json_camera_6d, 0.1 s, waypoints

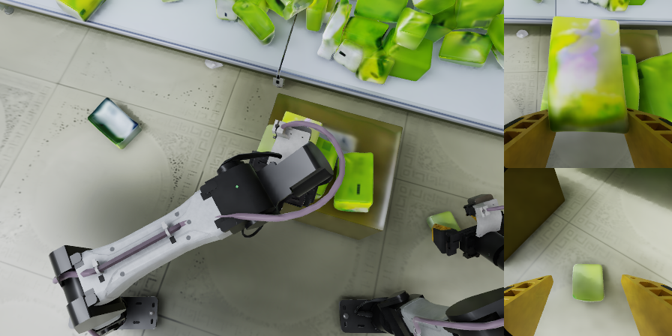R 481 126 815, -20 -36 91, 95 -29 10, 93. L 68 4 671, 27 -22 94, 94 29 -20, 75. Camera 891, 0 -32 -95
{"right": {"position": [0.481, 0.126, 0.815], "rotation": [-0.231, -0.888, -0.399, 0.952, -0.290, 0.095], "gripper": 0.093}, "left": {"position": [0.068, 0.004, 0.671], "rotation": [0.225, -0.932, -0.284, 0.936, 0.288, -0.204], "gripper": 0.075}}

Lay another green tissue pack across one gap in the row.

{"right": {"position": [0.480, 0.127, 0.815], "rotation": [-0.233, -0.887, -0.399, 0.951, -0.293, 0.097], "gripper": 0.094}, "left": {"position": [0.068, 0.004, 0.671], "rotation": [0.228, -0.934, -0.275, 0.933, 0.290, -0.212], "gripper": 0.034}}
